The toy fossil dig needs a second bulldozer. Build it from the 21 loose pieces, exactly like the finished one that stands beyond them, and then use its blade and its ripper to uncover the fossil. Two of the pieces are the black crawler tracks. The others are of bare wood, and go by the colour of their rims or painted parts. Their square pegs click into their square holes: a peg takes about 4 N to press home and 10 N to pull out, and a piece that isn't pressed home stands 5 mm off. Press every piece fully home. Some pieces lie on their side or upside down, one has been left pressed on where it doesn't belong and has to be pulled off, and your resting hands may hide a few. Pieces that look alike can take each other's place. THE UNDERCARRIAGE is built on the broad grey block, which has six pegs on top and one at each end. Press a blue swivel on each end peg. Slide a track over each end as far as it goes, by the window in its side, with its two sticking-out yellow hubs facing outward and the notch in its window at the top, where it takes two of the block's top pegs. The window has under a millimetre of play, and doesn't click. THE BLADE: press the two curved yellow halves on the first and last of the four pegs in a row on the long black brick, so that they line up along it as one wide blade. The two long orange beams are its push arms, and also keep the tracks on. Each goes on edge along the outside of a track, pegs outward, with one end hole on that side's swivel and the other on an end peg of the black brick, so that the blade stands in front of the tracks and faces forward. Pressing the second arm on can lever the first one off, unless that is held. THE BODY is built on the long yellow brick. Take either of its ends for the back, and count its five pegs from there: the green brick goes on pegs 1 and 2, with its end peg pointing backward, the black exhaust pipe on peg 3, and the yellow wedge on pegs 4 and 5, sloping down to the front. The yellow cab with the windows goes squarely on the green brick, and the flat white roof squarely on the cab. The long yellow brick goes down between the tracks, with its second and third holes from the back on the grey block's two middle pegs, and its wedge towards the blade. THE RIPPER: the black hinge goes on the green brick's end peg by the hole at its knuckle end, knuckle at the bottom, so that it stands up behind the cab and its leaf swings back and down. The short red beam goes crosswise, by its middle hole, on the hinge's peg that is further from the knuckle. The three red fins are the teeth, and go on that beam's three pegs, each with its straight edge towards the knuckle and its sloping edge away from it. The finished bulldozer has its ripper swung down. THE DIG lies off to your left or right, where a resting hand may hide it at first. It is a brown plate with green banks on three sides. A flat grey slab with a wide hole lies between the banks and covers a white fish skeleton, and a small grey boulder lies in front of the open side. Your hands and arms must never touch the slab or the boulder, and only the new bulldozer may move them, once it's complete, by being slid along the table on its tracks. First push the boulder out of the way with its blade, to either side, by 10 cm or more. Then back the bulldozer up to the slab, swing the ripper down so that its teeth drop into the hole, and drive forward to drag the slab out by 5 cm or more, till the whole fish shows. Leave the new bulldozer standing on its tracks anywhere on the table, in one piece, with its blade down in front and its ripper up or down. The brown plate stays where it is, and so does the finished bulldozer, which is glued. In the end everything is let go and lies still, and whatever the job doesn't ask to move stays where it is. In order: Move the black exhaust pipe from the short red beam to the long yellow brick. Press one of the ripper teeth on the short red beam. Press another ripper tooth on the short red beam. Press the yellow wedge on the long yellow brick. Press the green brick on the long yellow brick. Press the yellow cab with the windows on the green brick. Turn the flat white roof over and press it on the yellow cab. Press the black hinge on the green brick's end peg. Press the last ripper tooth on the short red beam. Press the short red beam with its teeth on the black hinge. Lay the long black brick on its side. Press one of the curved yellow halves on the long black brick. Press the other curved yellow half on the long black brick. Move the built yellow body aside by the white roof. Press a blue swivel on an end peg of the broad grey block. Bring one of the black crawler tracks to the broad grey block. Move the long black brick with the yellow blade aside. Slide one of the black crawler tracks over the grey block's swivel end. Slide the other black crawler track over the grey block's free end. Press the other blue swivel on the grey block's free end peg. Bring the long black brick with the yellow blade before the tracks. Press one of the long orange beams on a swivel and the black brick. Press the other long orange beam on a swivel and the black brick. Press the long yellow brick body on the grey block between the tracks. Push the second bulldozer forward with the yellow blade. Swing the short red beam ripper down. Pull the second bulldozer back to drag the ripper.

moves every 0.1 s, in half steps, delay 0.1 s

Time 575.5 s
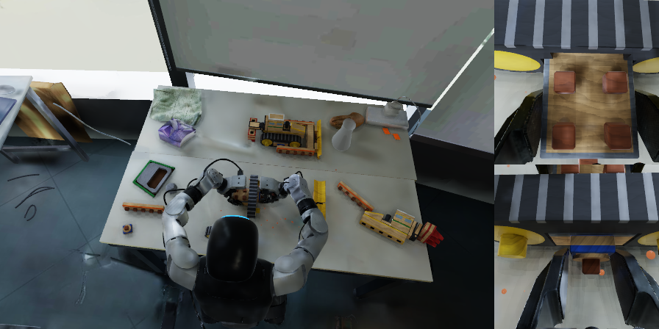C560 R511771373431572505508501600030e553727326 L498772373566575492492496400063e444724338

R515486527510510499490
R514486525511510501490
R514486525511510501490
R515486527511510501490 L499500498501500502520
R512486525510510499490 L500500500501500502520
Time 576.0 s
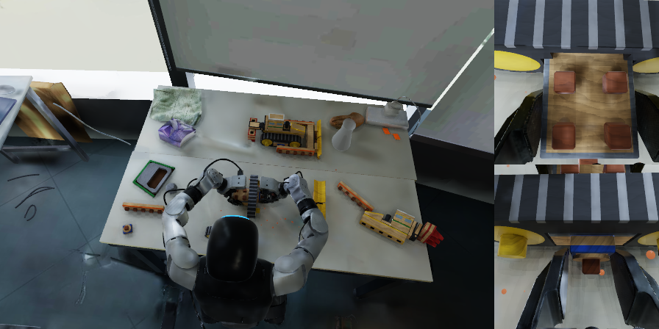C560 R511771373431572505508501600030e553727326 L497772374565575492493496400064e444724338

R514486525510510499490 L500498500501500502517
R515484527510510499490 L504496499
R515484527511508501490 L504494501
R514484525511508501490 L506494500
R515484527511508501490 L506494500
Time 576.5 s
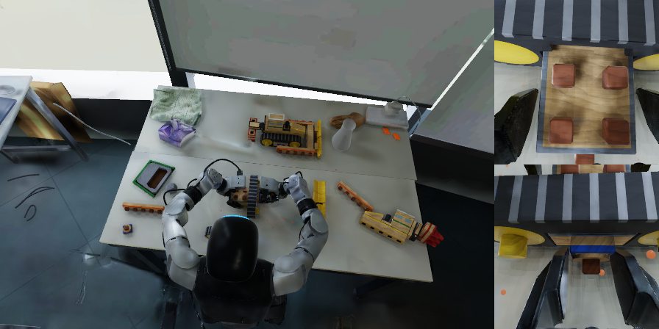C560 R511771373431572505509501600030e553727326 L497773373564576492494494400082e444724338

R515484527510510499490 L504494501
R515484527510510499490 L506494500
R515484527510510499490 L504474501
R514484525510508499490 L504454501
R514484525511508501490 L506438500
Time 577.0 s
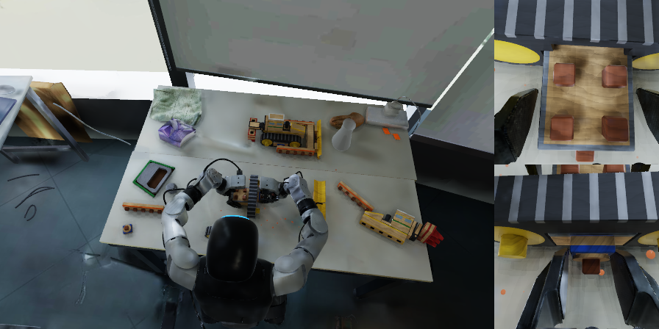C560 R511771373431572505509501600030e553727326 L496772374564577492494494400082e444724338

R515484527511510501490 L510434499503502495500
R515484527510510499490 L490432474501504485471
R514484525510510499490 L471430448500506475471
R514484525510508499490 L461440433500506473482
R514484525511508501490 L474450424500510475500
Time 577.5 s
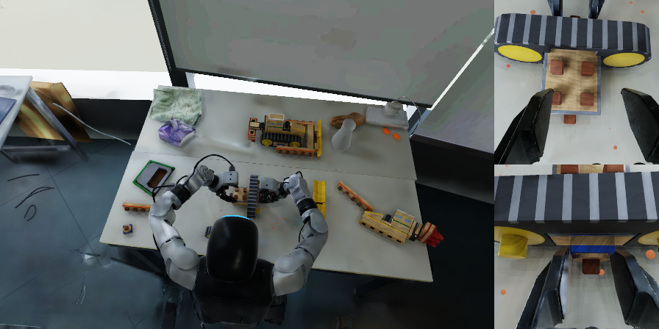C560 R511771373431572505509501600030e553727326 L490760370568573493495495400055e434718334

R515484527511508501490 L479458433502510480500
R515484527511510501490 L479460435504508480500
R512484525511510501490 L476466432504508480500
R512484525510510499490 L475470435503506482500
R512484525510508499490 L479472433505508482500
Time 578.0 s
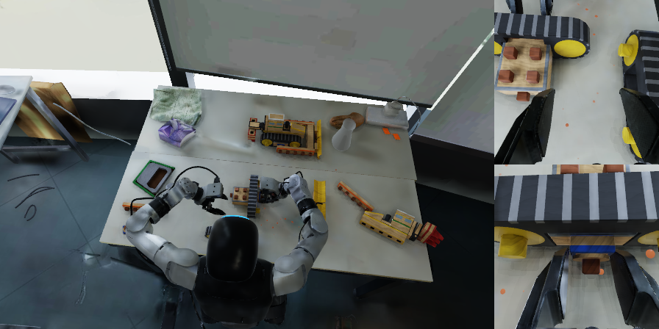C560 R511771373431572505509501600030e553727326 L481754355575565490492494401053e419715322

R514484525511508501490 L481476435504508480500
R512484525511508501490 L482482438504506480500
R512484525511508501490 L494482456503506484500
R512484525511508501490 L506492467503506484500
R512484525511508501490 L512502471503504484500
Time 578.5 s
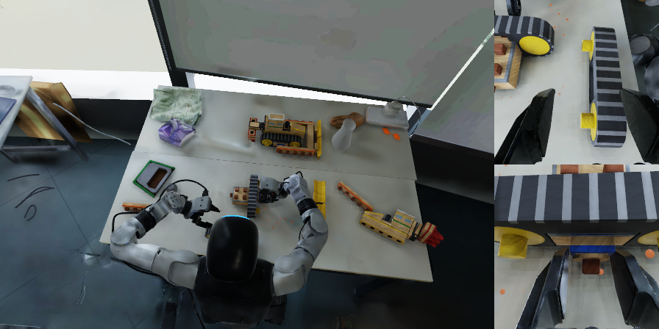C560 R511771373431572505509501600030e553727326 L475753343580559488489495401053e413710311

R512484525511508501490 L510508472502502487500
R512484525511508501490 L507508477503504491500
R512484525510508499490 L507508481501504491500
R512484525510510499490 L505508482502504493500
R512484525510510499490 L505508482500502494500
